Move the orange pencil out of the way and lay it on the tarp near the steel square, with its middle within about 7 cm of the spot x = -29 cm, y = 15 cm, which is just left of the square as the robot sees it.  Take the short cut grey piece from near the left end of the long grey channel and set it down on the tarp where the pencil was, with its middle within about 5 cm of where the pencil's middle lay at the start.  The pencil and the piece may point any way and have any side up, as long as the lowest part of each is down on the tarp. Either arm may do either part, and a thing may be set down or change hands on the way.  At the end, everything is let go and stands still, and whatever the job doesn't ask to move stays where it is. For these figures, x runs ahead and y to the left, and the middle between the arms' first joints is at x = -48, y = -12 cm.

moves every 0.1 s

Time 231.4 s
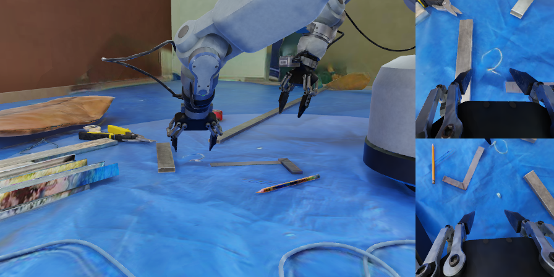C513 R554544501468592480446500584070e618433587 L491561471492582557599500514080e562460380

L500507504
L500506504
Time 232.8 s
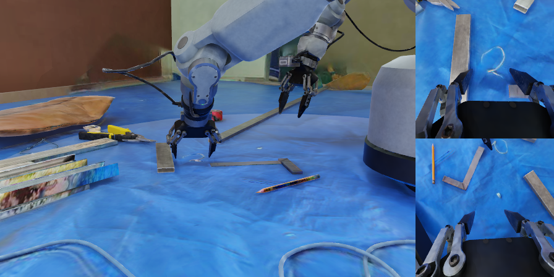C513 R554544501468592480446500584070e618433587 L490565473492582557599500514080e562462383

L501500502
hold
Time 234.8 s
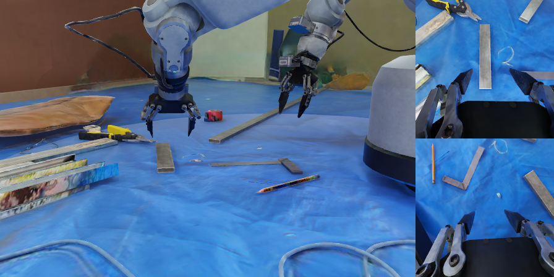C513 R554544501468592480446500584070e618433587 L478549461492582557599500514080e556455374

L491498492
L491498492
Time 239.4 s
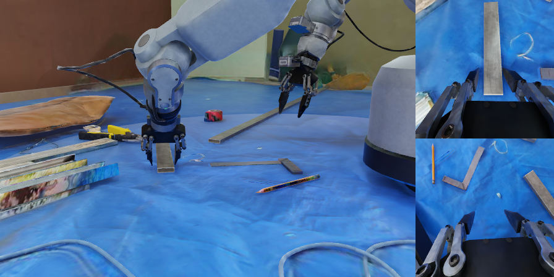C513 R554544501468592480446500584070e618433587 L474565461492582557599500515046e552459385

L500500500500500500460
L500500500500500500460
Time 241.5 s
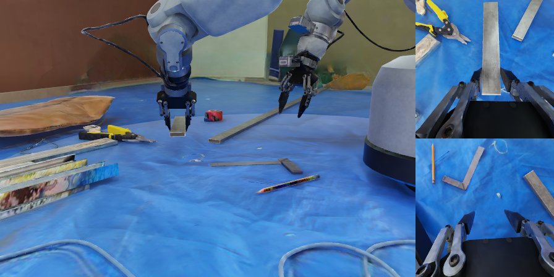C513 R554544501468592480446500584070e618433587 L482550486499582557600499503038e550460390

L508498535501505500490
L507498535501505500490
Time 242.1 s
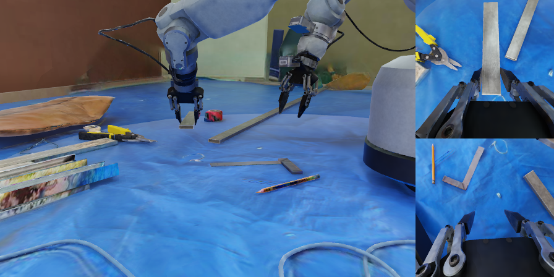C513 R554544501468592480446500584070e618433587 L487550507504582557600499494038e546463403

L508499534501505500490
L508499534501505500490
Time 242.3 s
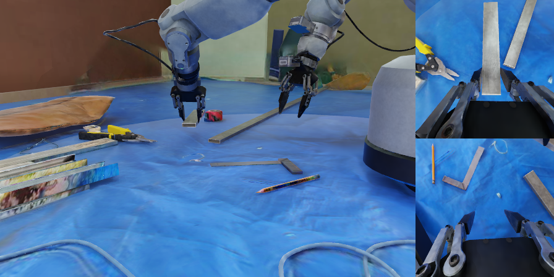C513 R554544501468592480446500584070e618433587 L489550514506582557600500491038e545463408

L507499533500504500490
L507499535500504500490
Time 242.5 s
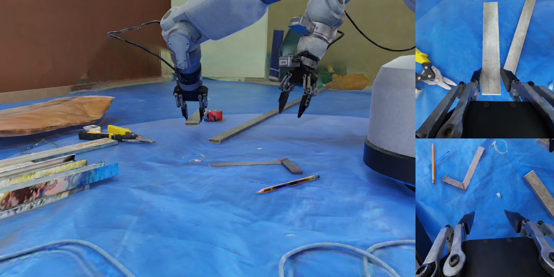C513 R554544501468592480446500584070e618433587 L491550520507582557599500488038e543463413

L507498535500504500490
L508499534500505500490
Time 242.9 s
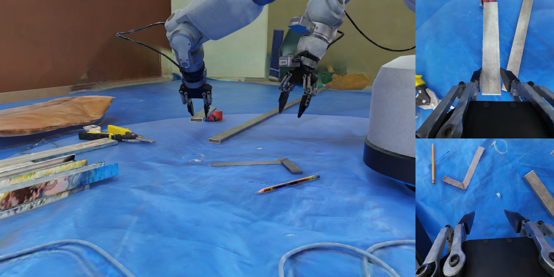C513 R554544501468592480446500584070e618433587 L495550534511582556598500482038e541462425

L506509531500504500490e488490530
L505514527500503500490e488489529
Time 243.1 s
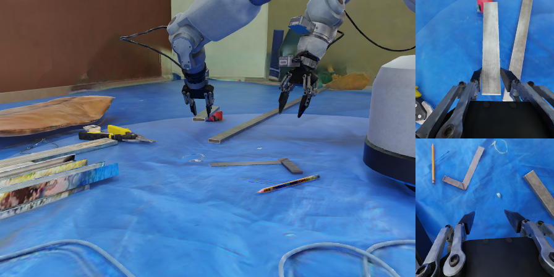C513 R554544501468592480446500584070e618433587 L496552541512582557598500479038e539460431

L502513514
L501514506
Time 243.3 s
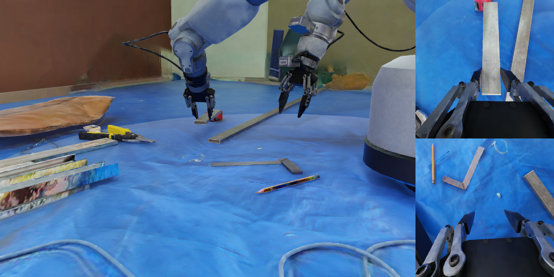C513 R554544501468592480446500584070e618433587 L497554543513582556598500478038e538459434

L499515504500501500490
L500516504
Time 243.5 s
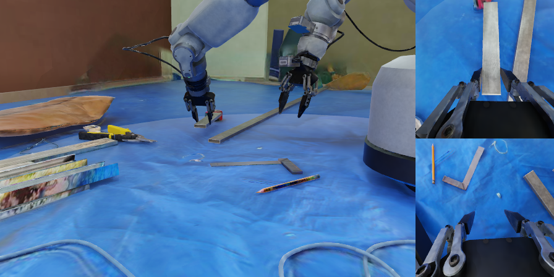C513 R554544501468592480446500584070e618433587 L497558544513582556597500477038e538458438

L499513503
L498508501
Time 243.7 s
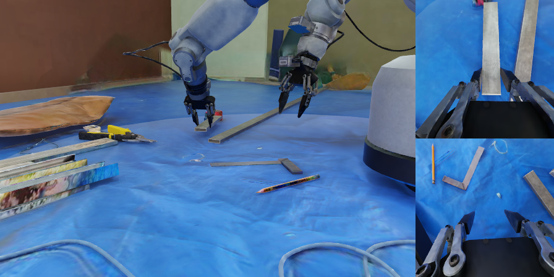C513 R554544501468592480446500584070e618433587 L497560545513582556597500477038e538458440

L498506500e493494504
L498506501e492493504
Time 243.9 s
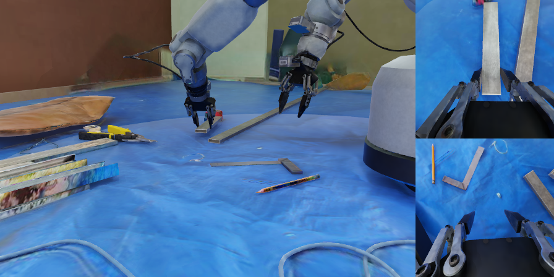C513 R554544501468592480446500584070e618433587 L498561545514582556597499477038e537457441

L497508498
L497508498
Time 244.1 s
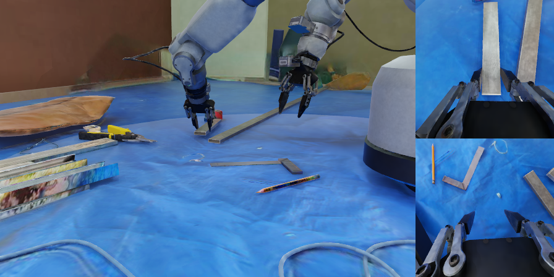C513 R554544501468592480446500584070e618433587 L497563545513582555597500477038e536456442

L499507500
L499504501
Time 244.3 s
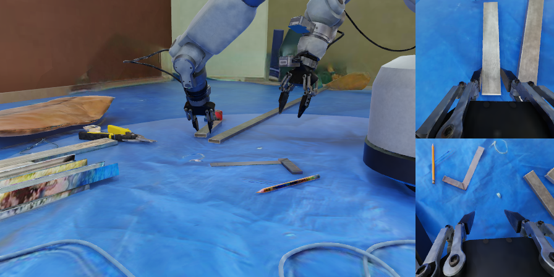C513 R554544501468592480446500584070e618433587 L497565545513582555597500477038e536455444

L498501500
L498499501
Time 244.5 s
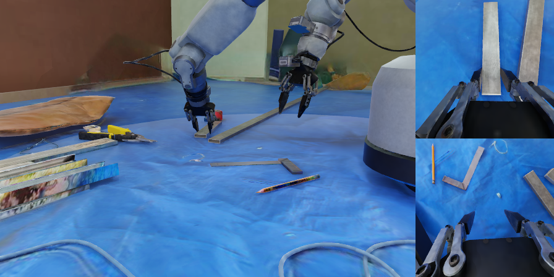C513 R554544501468592480446500584070e618433587 L497565545513582555597500477038e536455444

hold
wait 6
L500499500500500500540
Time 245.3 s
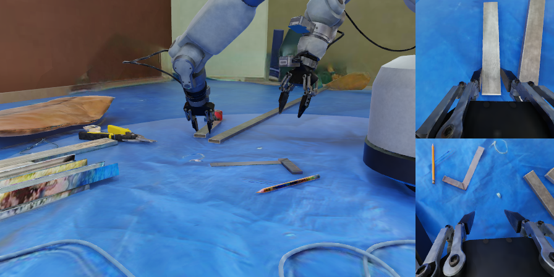C513 R554544501468592480446500584070e618433587 L497565545513582555597500477038e536455444

L500499500500500500540
L499490498500500500540
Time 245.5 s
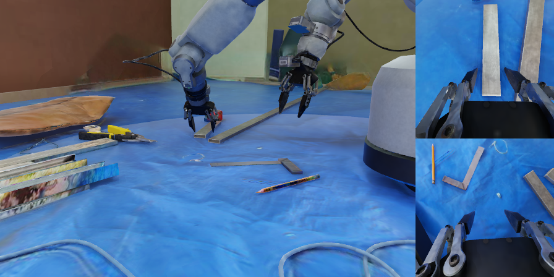C513 R554544501468592480446500584070e618433587 L497564545513582556597500477067e536455443

L499483494500500500525
L499474493501500500510
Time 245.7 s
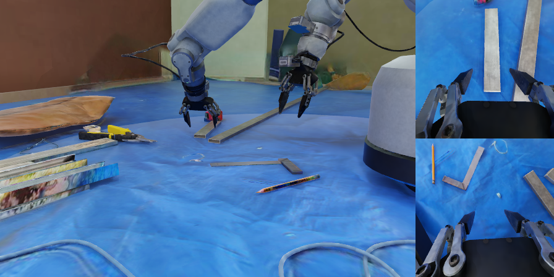C513 R554544501468592480446500584070e618433587 L496560544513582555597500477082e535456439

L501470492
L500467492e490498468
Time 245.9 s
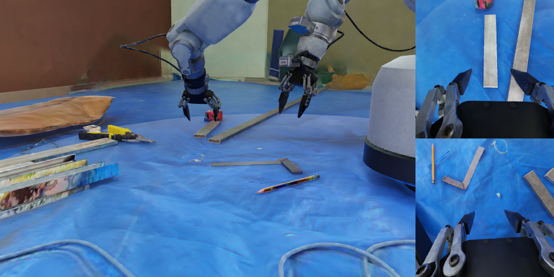C513 R554544501468592480446500584070e618433587 L496554542513582556598499478083e534457433

L499466492e488496470
L498469488
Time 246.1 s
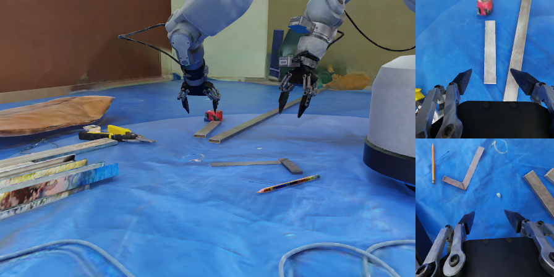C513 R554544501468592480446500584070e618433587 L495547540513582556598499478083e532456427

L499467489
L499471487
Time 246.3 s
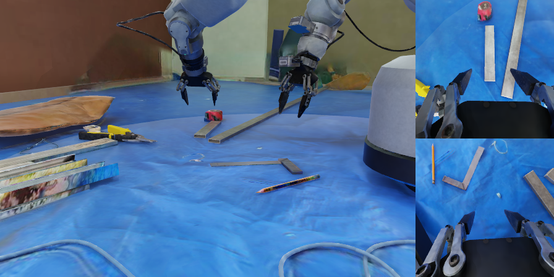C513 R554544501468592480446500584070e618433587 L495541538513582556597500477083e531455422

L498473485
L499484491
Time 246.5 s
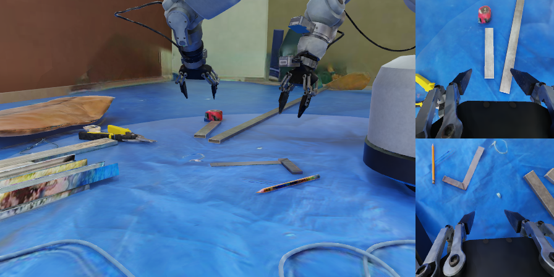C513 R554544501468592480446500584070e618433587 L495537536513582556597500477083e530455419

L500494496
L502501498
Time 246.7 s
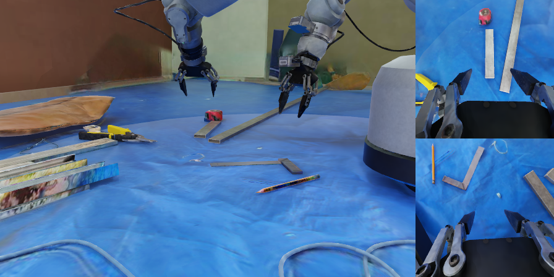C513 R554544501468592480446500584070e618433587 L494535536513581556597500477083e530454418

L502502497
L501502497
L501502497
L501502497
L501502497
L500502497
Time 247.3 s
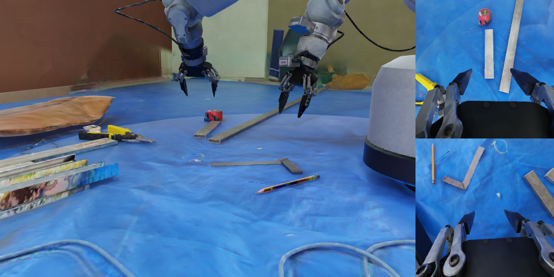C513 R554544501468592480446500584070e618433587 L495535536513582556597500477083e530454417

L500502497
L499501498
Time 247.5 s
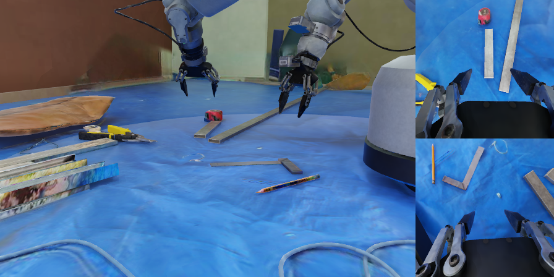C513 R554544501468592480446500584070e618433587 L495535536513582556597500477083e530455417

hold
hold
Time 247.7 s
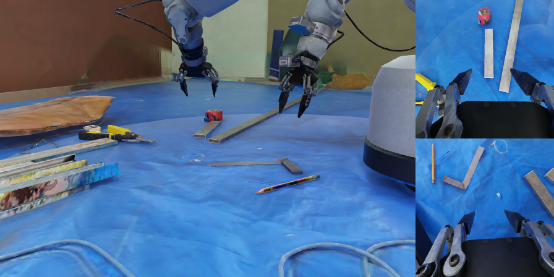C513 R554544501468592480446500584070e618433587 L495535536513582556597500477083e530455417

hold
hold
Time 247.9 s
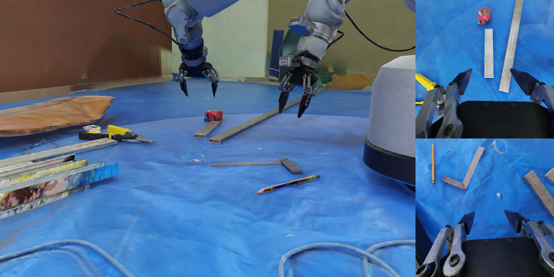C513 R554544501468592480446500584070e618433587 L495535536513582556597500477083e530455417

hold
hold
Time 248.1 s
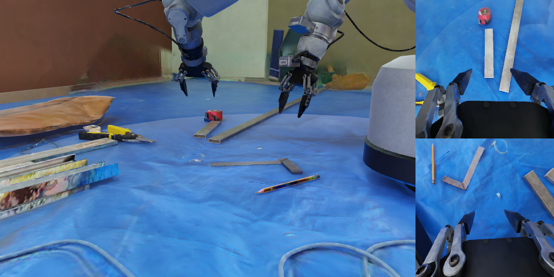C513 R554544501468592480446500584070e618433587 L495535535513582556597500477083e530455417

hold
hold
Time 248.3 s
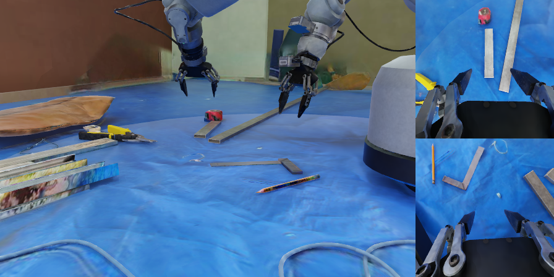C513 R554544501468592480446500584070e618433587 L495535535513582556597500477083e530455417

hold
hold
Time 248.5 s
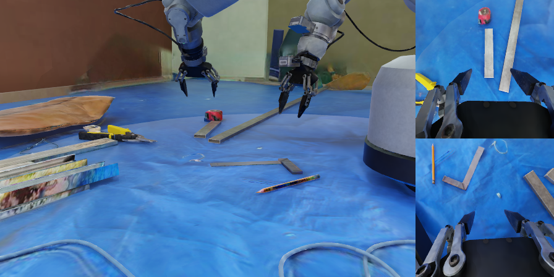C513 R554544501468592480446500584070e618433587 L495535535513582556597500477083e530455417

done
